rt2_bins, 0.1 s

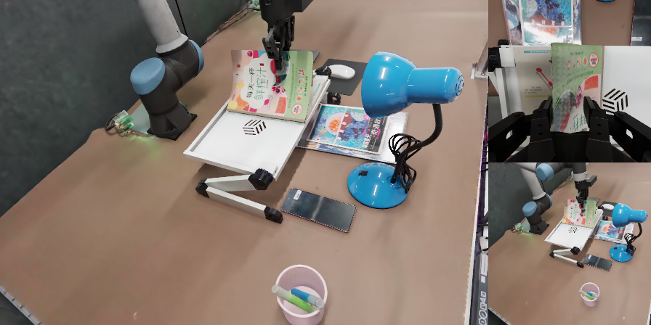R 436 77 257, 2 -3 -100, 0 -100 3, 36. Camera 746 -544 634, -45 53 -72, 86 47 -19

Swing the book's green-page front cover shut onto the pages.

0 128 132 125 124 128 128 146
